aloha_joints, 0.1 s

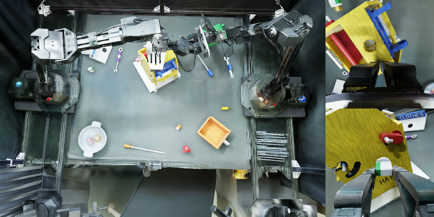R joints -54 18 44 -73 -73 45, 178 -87 130, -25 96 -14, 92 19 -33, 22. L joints 11 22 -28 -1 97 7, 79 28 227, -3 4 -100, -100 -4 3, 0. Camera -267 -11 1064, 19 0 -98, 2 -100 1
[0.194, 0.386, -0.489, -0.024, 1.697, 0.121, 0.00, -0.949, 0.313, 0.766, -1.274, -1.282, 0.790, 0.36]

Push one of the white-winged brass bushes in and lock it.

[0.199, 0.384, -0.476, -0.026, 1.692, 0.127, 0.00, -1.017, 0.384, 0.761, -1.459, -1.488, 0.518, 0.00]
